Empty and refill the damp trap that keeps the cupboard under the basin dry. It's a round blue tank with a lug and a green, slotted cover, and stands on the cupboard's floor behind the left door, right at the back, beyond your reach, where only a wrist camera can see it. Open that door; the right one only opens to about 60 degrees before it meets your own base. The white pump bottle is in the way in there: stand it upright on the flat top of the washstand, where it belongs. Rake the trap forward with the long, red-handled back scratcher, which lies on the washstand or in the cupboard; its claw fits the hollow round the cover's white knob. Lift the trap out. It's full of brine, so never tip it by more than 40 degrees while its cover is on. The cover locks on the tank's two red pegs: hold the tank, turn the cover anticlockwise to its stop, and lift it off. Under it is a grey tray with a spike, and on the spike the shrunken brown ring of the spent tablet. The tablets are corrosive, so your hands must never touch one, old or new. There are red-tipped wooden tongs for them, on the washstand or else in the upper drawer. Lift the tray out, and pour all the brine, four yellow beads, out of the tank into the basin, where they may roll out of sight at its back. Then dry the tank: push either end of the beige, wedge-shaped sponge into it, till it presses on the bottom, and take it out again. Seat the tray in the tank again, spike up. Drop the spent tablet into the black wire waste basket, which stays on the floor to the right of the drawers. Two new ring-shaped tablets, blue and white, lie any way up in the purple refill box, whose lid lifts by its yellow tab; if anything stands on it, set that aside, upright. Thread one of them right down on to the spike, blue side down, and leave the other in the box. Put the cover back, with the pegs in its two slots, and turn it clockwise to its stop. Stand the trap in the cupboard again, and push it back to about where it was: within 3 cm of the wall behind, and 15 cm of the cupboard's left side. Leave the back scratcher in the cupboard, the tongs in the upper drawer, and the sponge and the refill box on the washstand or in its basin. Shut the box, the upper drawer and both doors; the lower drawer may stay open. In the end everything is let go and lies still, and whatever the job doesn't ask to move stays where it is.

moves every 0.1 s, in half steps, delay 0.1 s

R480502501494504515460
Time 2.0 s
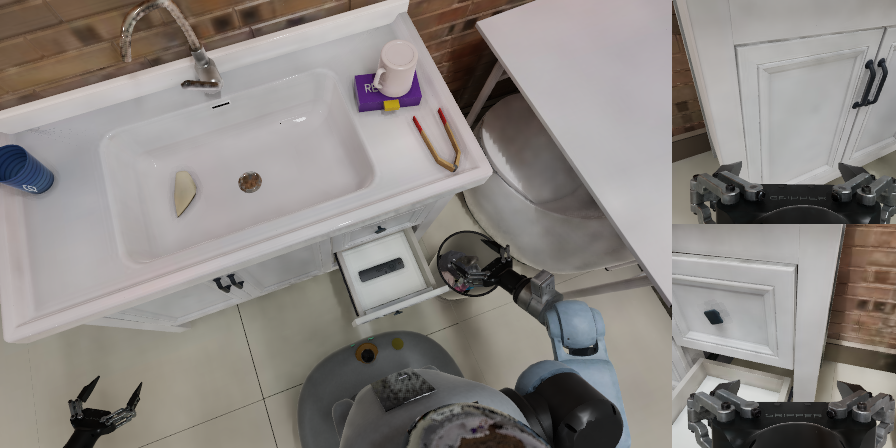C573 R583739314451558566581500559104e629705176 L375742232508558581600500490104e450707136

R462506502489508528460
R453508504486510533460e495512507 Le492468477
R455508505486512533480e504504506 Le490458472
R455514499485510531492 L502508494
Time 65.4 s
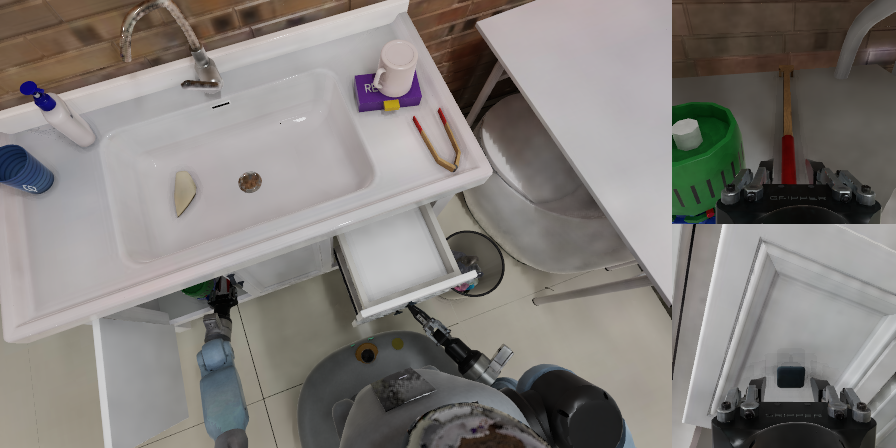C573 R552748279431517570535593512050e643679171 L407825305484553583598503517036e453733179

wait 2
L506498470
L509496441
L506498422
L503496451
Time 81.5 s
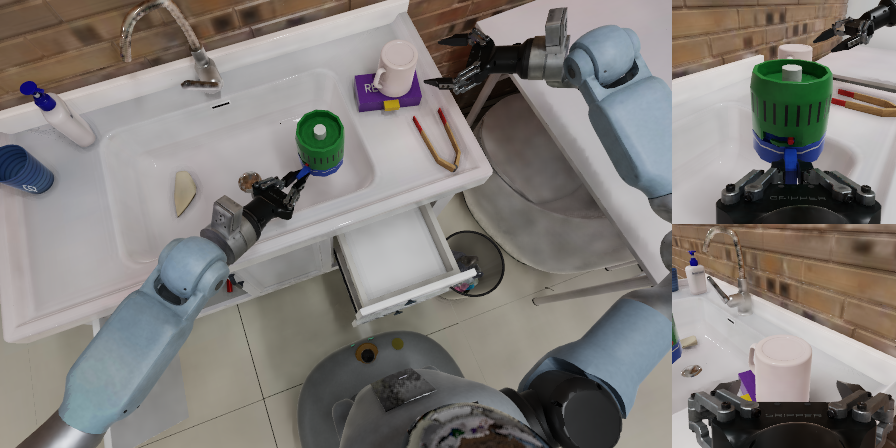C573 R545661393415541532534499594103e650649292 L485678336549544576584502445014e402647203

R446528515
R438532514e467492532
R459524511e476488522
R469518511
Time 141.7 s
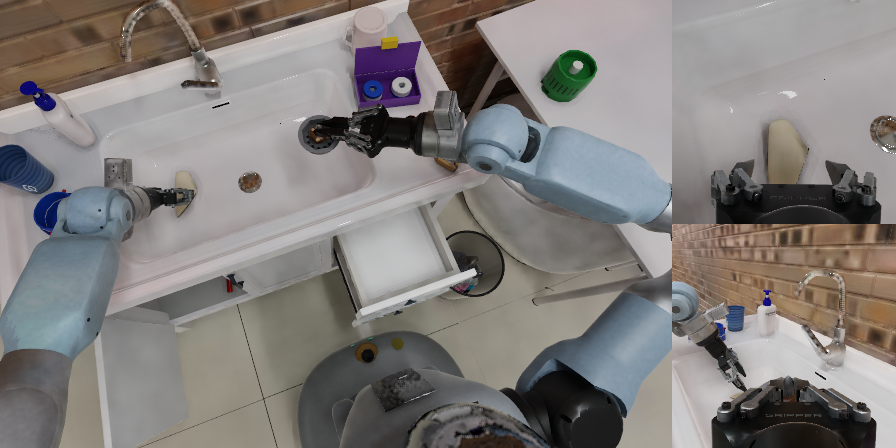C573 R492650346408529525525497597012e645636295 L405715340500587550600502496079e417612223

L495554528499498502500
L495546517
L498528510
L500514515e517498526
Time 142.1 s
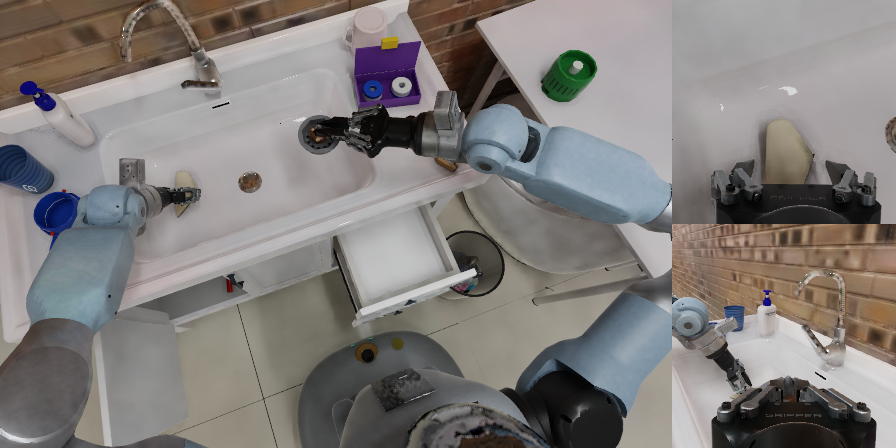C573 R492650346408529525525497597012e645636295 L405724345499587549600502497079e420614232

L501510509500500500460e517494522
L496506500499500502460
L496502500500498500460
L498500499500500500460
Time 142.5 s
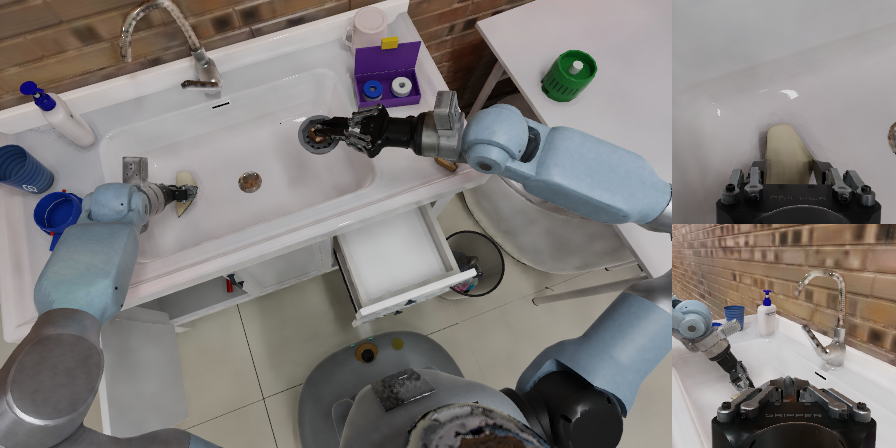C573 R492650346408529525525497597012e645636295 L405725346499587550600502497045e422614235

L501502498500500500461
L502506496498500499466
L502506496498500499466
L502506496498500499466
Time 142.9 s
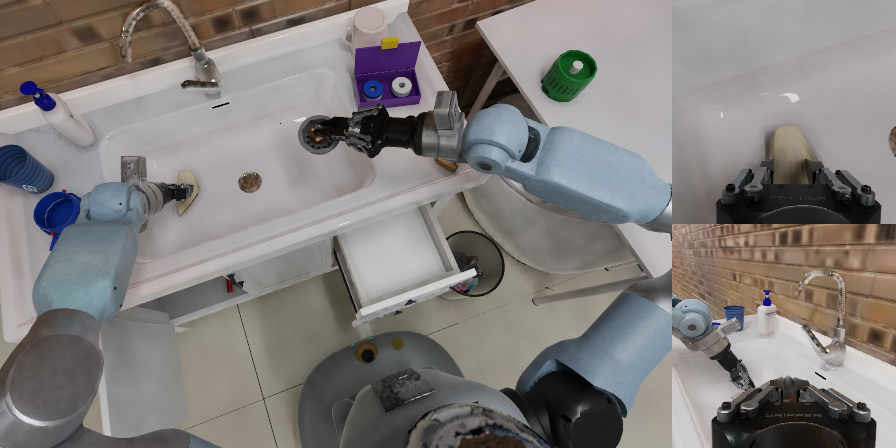C573 R492650346408529525525497597012e645636295 L404724347499587550600502497034e422613234

L502508496
L502488496
L502468496
L502454496499500502469
L501452498499500502477e523464496
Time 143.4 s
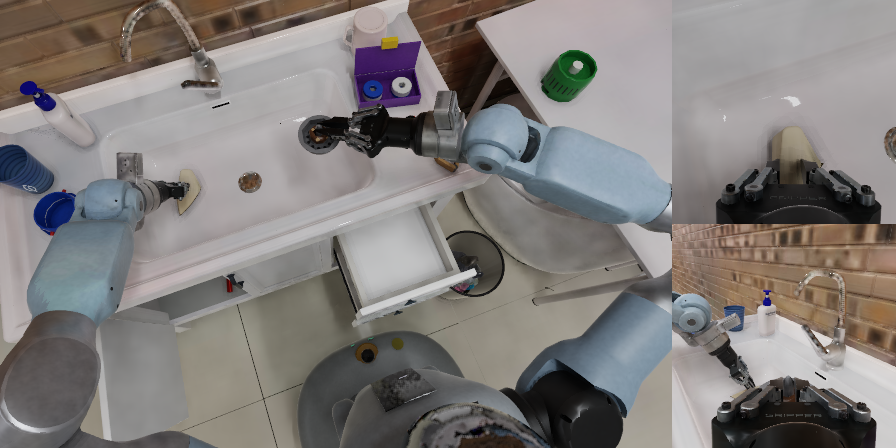C573 R492650346408529525525497597012e645636295 L404720346499587550600502497020e423612234

L501474498498500499485e520474504
L498490499
L500500500
L500500500
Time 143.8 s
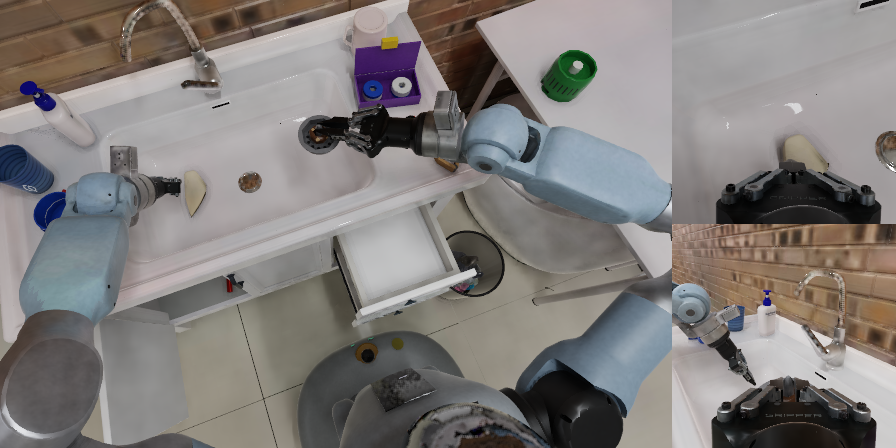C573 R492650346408529525525497597012e645636295 L405715346499587549600502497000e425608233

hold
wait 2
L504504495500498500540
L510506491500494500540
L519508490500494500540
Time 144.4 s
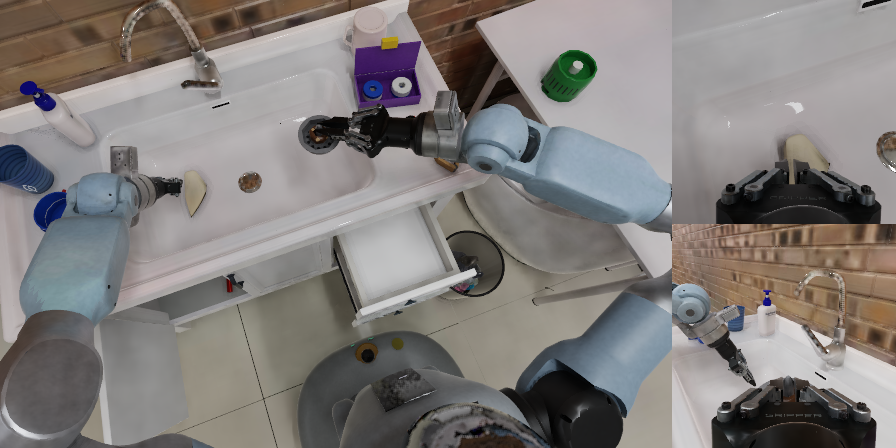C573 R492650346408529525525497597012e645636295 L405715346498587549600503499018e425607233

L521506491500494500540e519478506
L521506491501494498540e523476507
L513506490499496502528
L508508490499496502512
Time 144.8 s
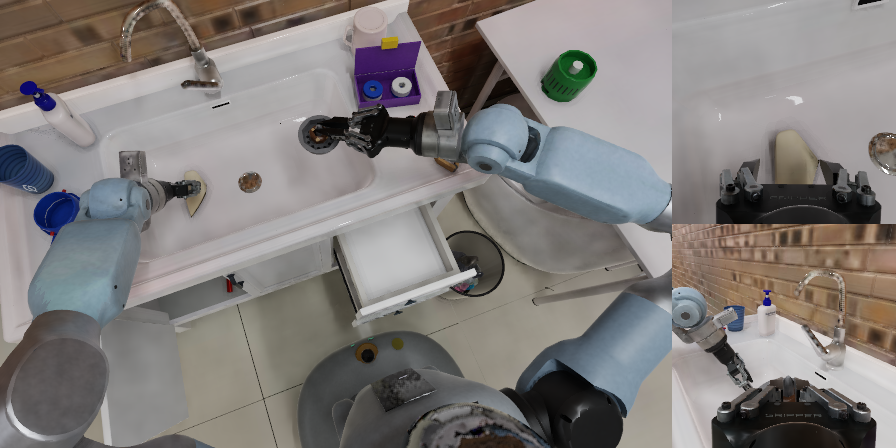C573 R492650346408529525525497597012e645636295 L408716344496587549600502504073e428604233

L512506492
L514506493500496500500
L512506492e519484508
L509504495e518486509
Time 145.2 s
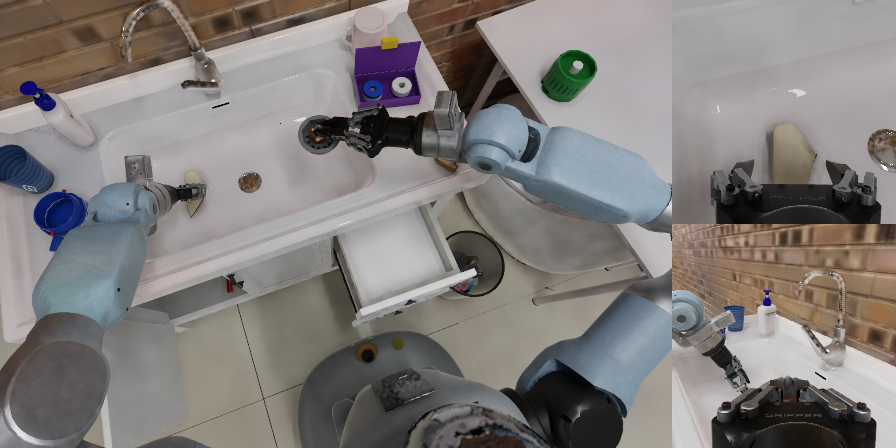C573 R492650346408529525525497597012e645636295 L410717343494587549600503507080e429603233

L503502497
hold
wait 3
L502506501
L500510504
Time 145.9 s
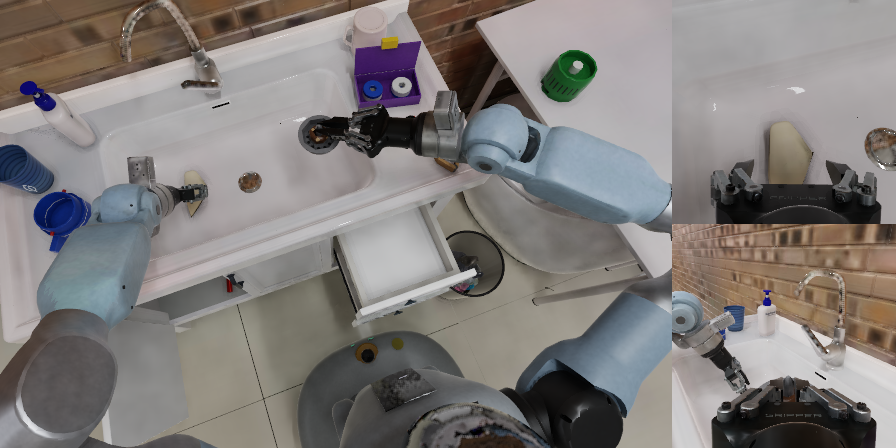C573 R492650346408529525525497597012e645636295 L410718343494587549600503507080e431602234

L500512504
L499510508
L498508510
L499508508e513500516
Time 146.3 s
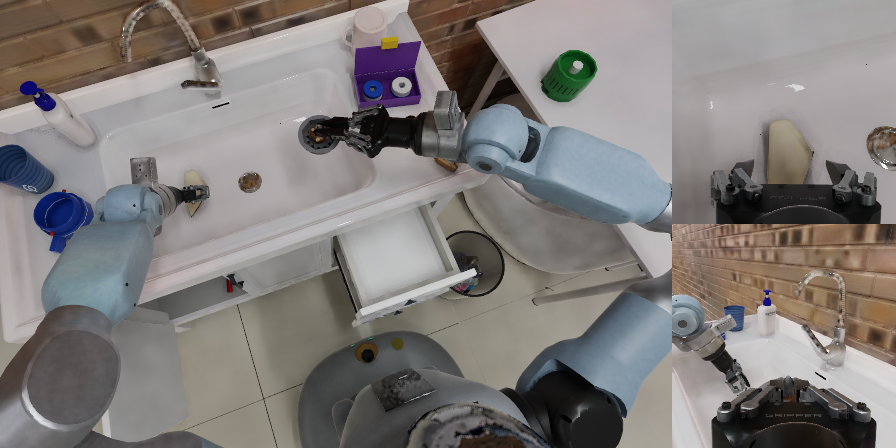C573 R492650346408529525525497597012e645636295 L411720343494587549600503507080e431603236

L501508509e514500519
L497510507
L496510505
L498510506
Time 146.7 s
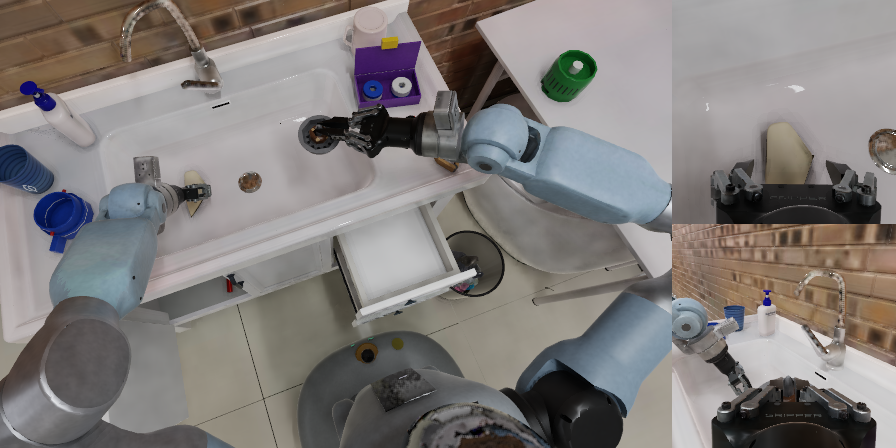C573 R492650346408529525525497597012e645636295 L411722345494587549600503507080e432603239

L499510508
L499508508
L501508509
L500508511
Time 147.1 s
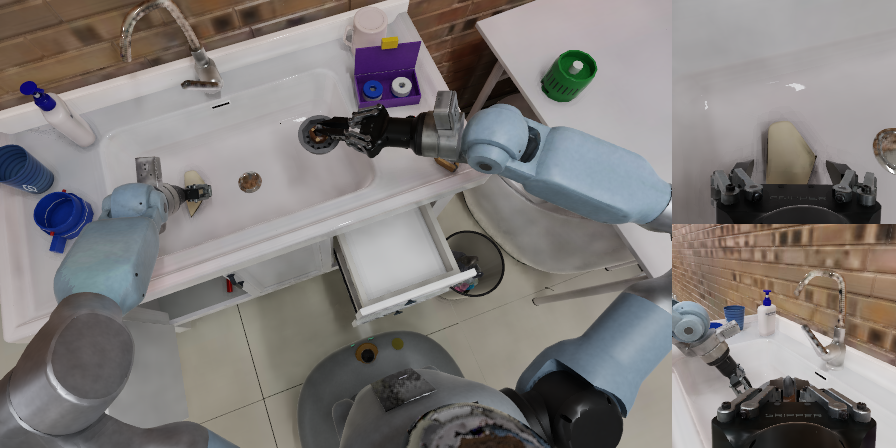C573 R492650346408529525525497597012e645636295 L410724345494587549600503507080e432605240

L501508509
L501508509e509504515
L501508509e509504515
L496510505
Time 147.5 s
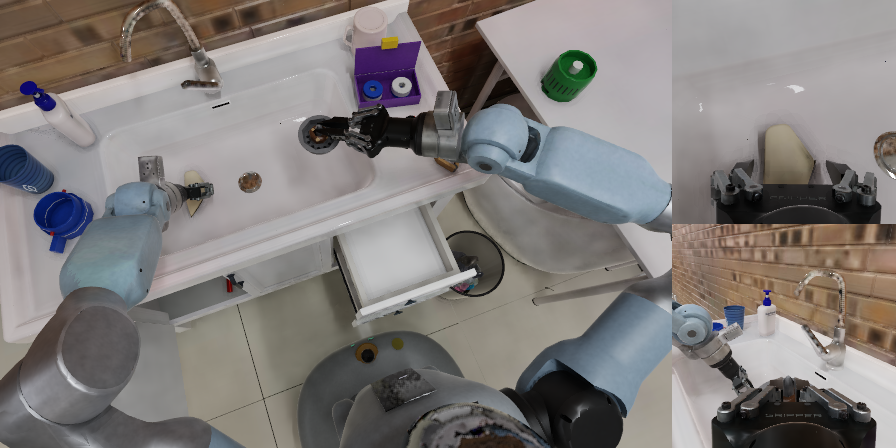C573 R492650346408529525525497597012e645636295 L411726347495587549600502507080e433606242

L497506503
hold
hold
hold
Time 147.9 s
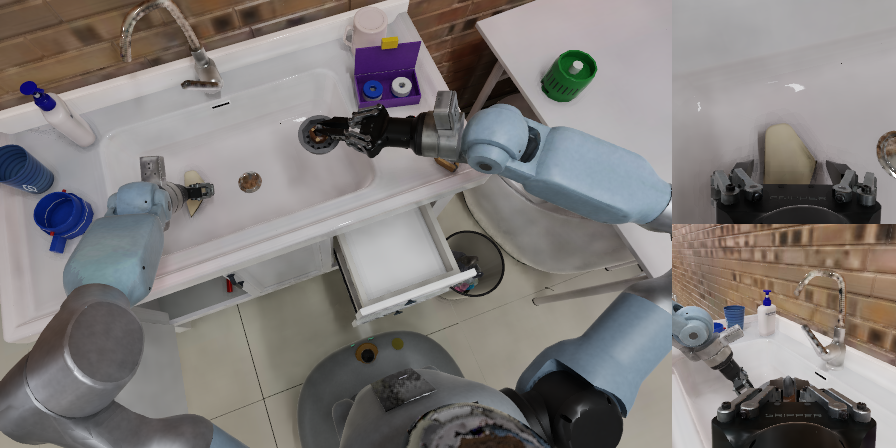C573 R492650346408529525525497597012e645636295 L411727347494587549600503507080e433606243

hold
L499500502500498500460
L499500502500498500460
L500500500500500500460
L500500500500500500460
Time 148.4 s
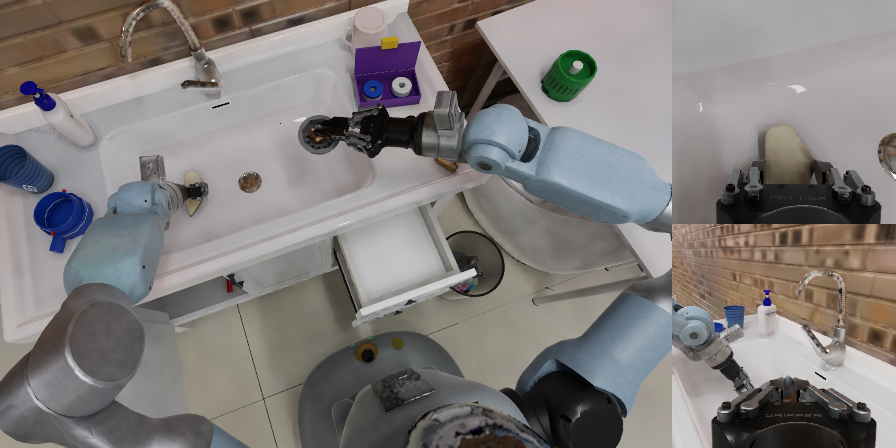C573 R492650346408529525525497597012e645636295 L410727348494587549600503508050e434606243

L500500500500500500460
L500500500500500500460
L500500500500500500460
hold
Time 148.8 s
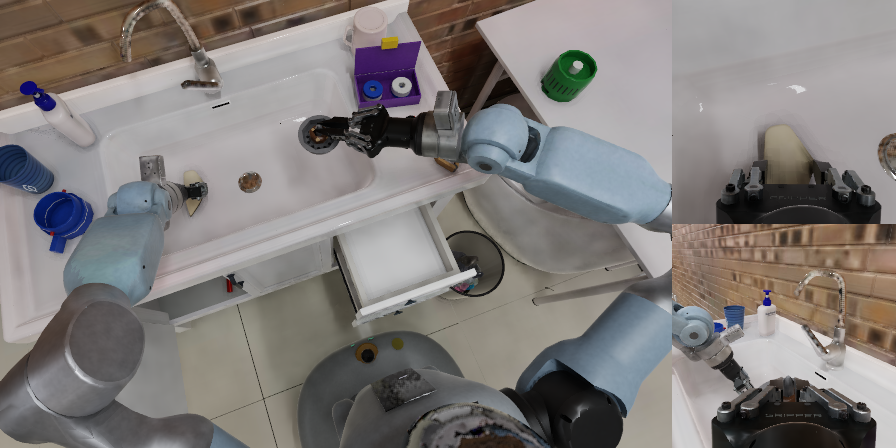C573 R492650346408529525525497597012e645636295 L410727348494587549600503508048e434606243

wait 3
L500484500
L500468500
L502456501
L500456500
L501458498
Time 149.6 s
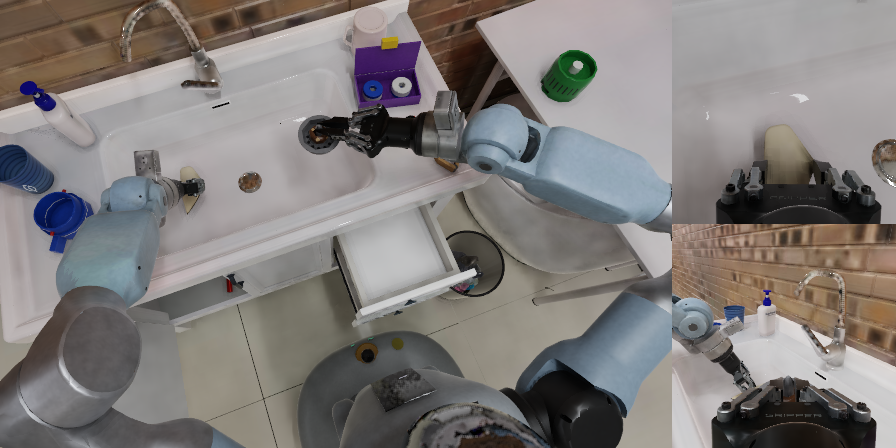C573 R492650346408529525525497597012e645636295 L410721348494587549600503508048e434604241

L501458498
L501474498
L501490498
hold
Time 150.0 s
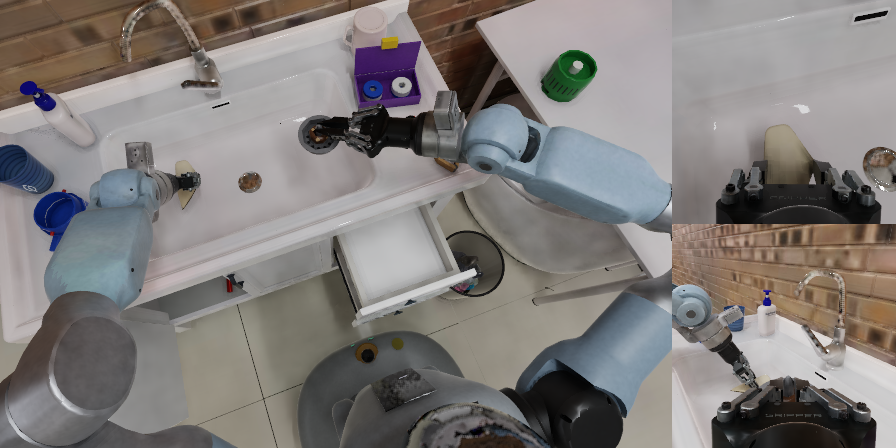C573 R492650346408529525525497597012e645636295 L410714348494587550600503508048e435600239

hold
hold
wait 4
L480458490509504499490
L461416480517510500490
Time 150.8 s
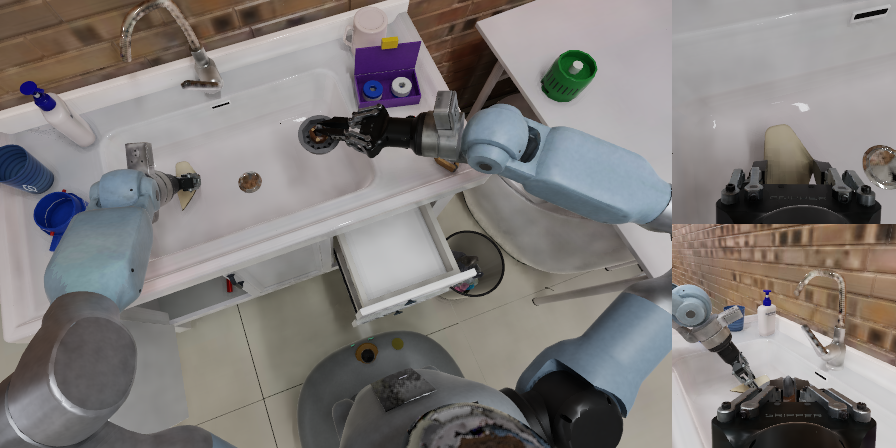C573 R492650346408529525525497597012e645636295 L410713347495586550600502507048e435600237

L444390477522508500490
L452392476522508498490
L450394475523508501490
L448396474523508501490
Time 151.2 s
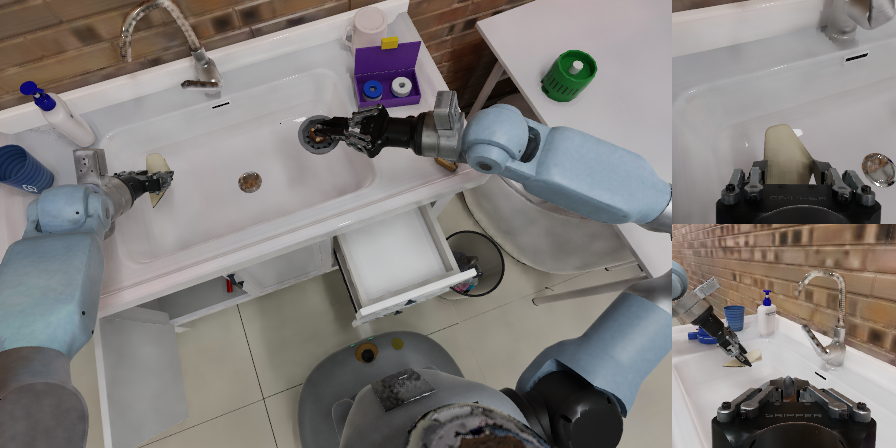C573 R492650346408529525525497597012e645636295 L401693342499578562600502500048e430595222

L445398471529506499490
L434400466533504498490
L432414461535502499490e454534395
L432424461538500498490e451546398
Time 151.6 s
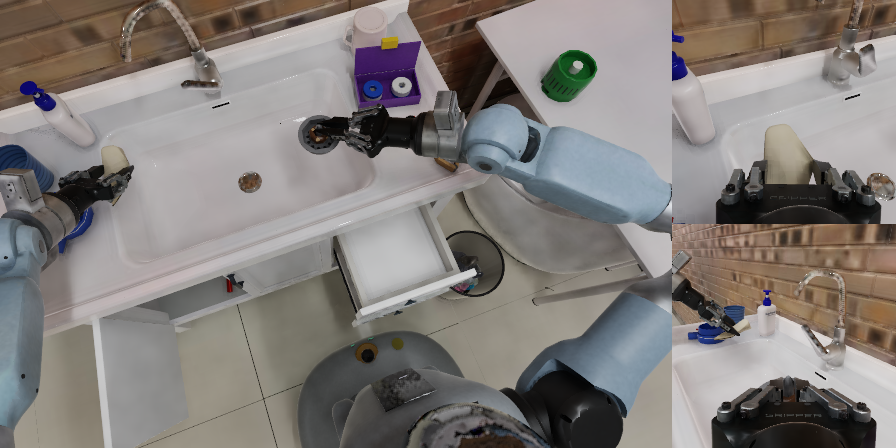C573 R492650346408529525525497597012e645636295 L389674336502564577600502495048e425595204

L436432461538500496490
L436438461538500496490
L437454464536498497490
L439466469531496498490
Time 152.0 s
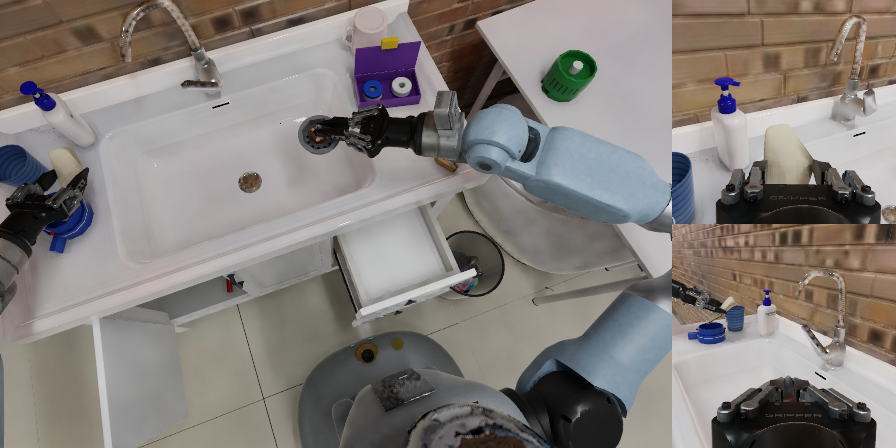C573 R492650346408529525525497597012e645636295 L377661328504541591600502495048e416605186

L452476476524498499490e474556459
L470486488513498501490e484536476
L474490494513498499490
L474492494515498500490
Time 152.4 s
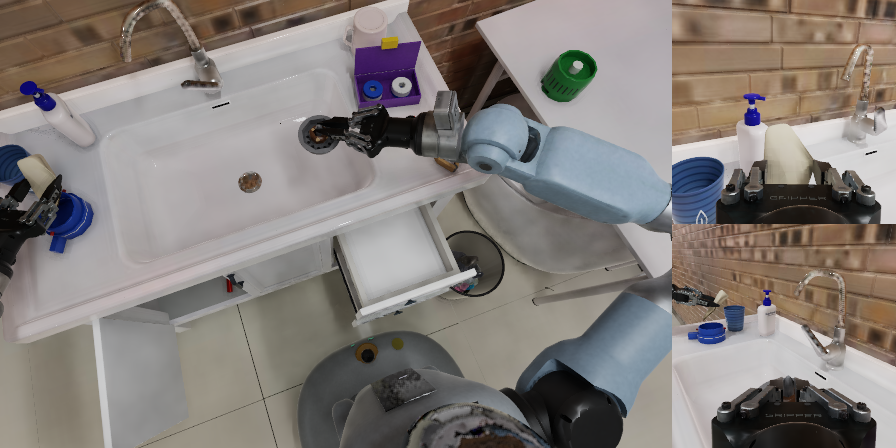C573 R492650346408529525525497597012e645636295 L369658323503528596600501496048e412615179

L470506490512498498490
L477504493509498499490
L479500494508498501490
L483500495506498500490
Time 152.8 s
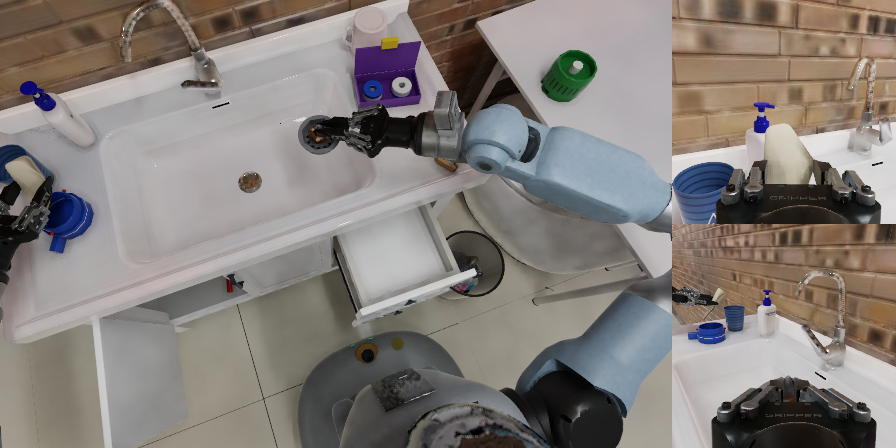C573 R492650346408529525525497597012e645636295 L365659322502520598600501497048e410619178

L483500495506498500490
L484500496506500500490
L484500496506500500490
L484500496
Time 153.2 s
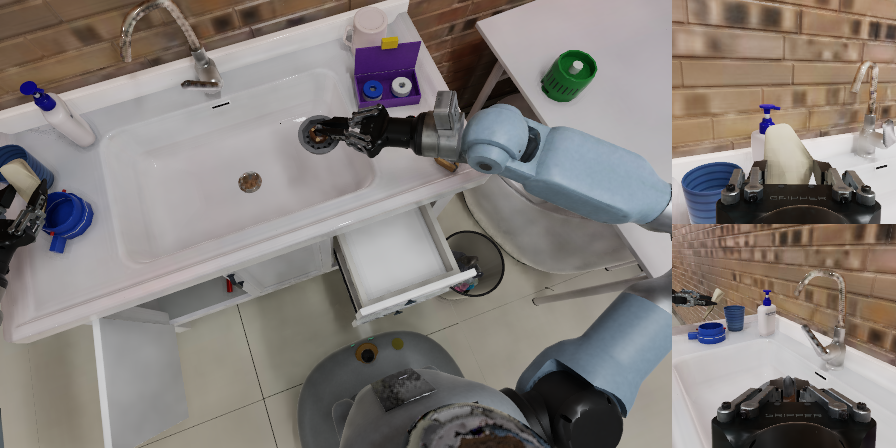C573 R492650346408529525525497597012e645636295 L362659321502516599600501498048e409622177

L490498498
L494496500
L497496501
L497496501
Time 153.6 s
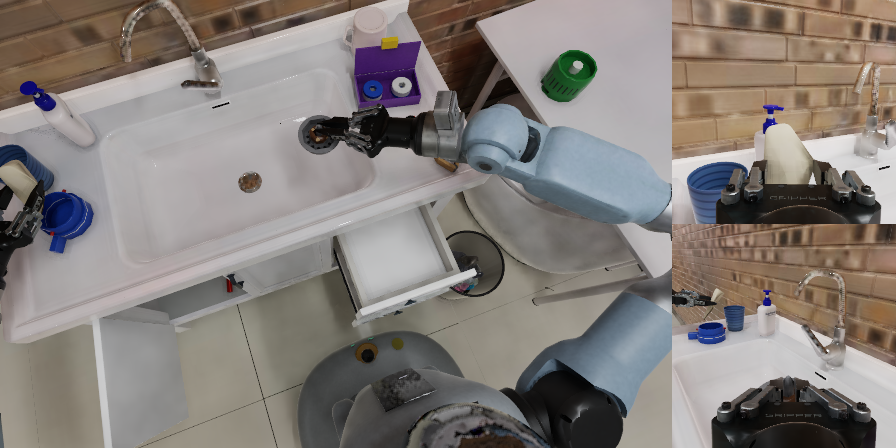C573 R492650346408529525525497597012e645636295 L361659321502515599600501498048e408623177

L497496501
L497496501
L496498500
L496498498
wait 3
